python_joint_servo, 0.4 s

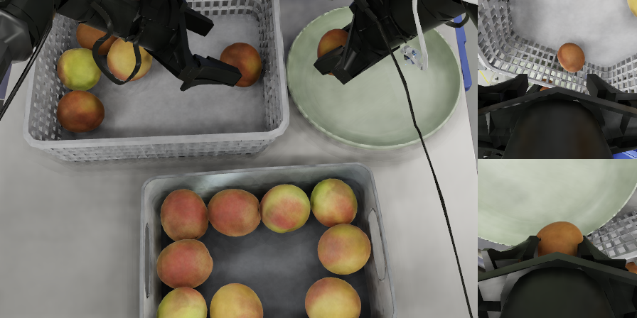R joints 9 130 -113 31 62 -57, 501 -101 70, 23 50 -84, -85 52 8, 41. L joints -12 131 -115 -46 66 67, 486 46 93, 14 -70 -70, 91 36 -19, 83. Camera 3 1 726, 47 2 -88, 1 -100 -2
right.servo_j([0.160, 2.262, -1.977, 0.537, 1.076, -0.989])
right.gripper.move(0.041)
left.servo_j([-0.210, 2.290, -2.011, -0.808, 1.149, 1.161])
left.gripper.move(0.083)

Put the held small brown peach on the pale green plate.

right.servo_j([0.174, 2.251, -2.018, 0.451, 1.050, -0.899])
right.gripper.move(0.036)
left.servo_j([-0.229, 2.325, -2.080, -0.750, 1.118, 1.235])
left.gripper.move(0.084)
